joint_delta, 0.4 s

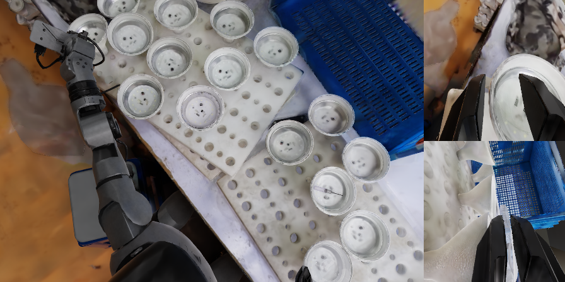R joints -2 -94 61 -14 -28 -19 -64, 211 -187 112, 75 66 -2, 13 -12 98, 8. L joints -39 79 48 73 -56 27 48, 125 615 136, -2 77 -64, 86 34 38, 30. Camera 132 43 849, 15 18 -97, 77 -64 0

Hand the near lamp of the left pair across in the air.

R503522507514484509501514 L463492471576543448452470
